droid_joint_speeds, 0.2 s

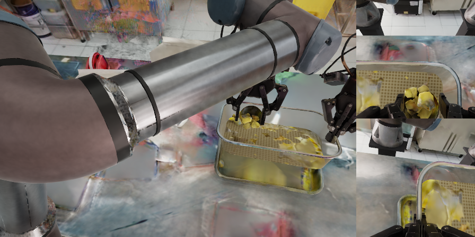R joints 75 -66 90 -71 -83 -14, 455 -254 152, -61 30 -74, 15 95 26, 4. L joints 47 -63 76 -78 -109 -37, 445 -45 208, -49 3 -87, 3 100 2, 56. Camera 71 5 769, 52 19 -83, 20 -97 -9

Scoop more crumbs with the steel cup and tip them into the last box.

[0.00, -0.02, 0.03, -0.04, 0.00, 0.00, 1.00, 0.00, -0.03, 0.02, -0.04, 0.00, 0.00, 0.81]
